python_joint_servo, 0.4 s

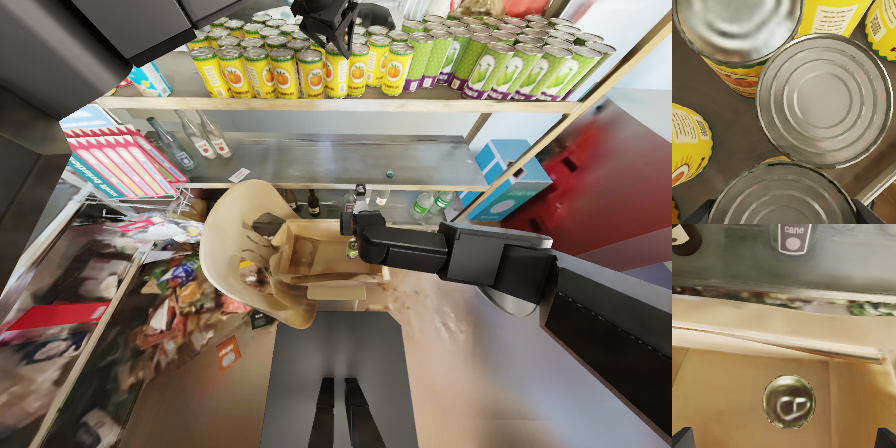R joints -39 18 85 -98 -55 -76 42, 521 -45 -274, 55 3 -84, 7 -100 1, 71. L joints 91 -18 -80 68 86 10 -68, 733 25 85, 39 -34 -86, -64 -77 1, 51. Torso joints 65. Base. Camera 217 25 246, 49 0 -87, 1 -100 1
right.servo_j([-0.674, 0.306, 1.481, -1.708, -0.956, -1.319, 0.727])
right.gripper.move(0.071)
left.servo_j([1.584, -0.318, -1.399, 1.189, 1.497, 0.177, -1.195])
left.gripper.move(0.051)
torso.move(0.065)
base.move(0.000, 0.000, 0.000)

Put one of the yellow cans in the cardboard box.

right.servo_j([-0.674, 0.306, 1.481, -1.706, -0.967, -1.319, 0.723])
right.gripper.move(0.072)
left.servo_j([1.590, -0.320, -1.397, 1.217, 1.500, 0.199, -1.200])
left.gripper.move(0.010)
